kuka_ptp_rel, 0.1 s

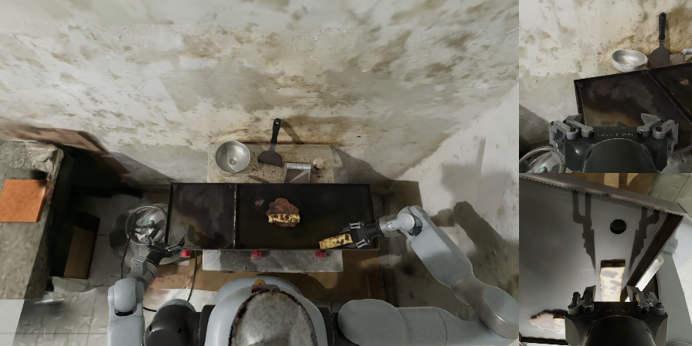R joints -16 5 -53 95 -157 -23 63, 291 -333 88, -11 60 -79, -97 -25 -5, 54. L joints 129 -72 -74 -135 -29 30 32, 298 341 180, 79 -23 -57, -26 -97 2, 102. Camera 74 30 1326, 38 -1 -93, 1 -100 2

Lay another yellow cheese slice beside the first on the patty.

R: PTP_REL {A1 -0.21, A2 0.29, A3 -0.16, A4 0.04, A5 -0.32, A6 0.20, A7 -0.55}
R: GRIP(54.2)
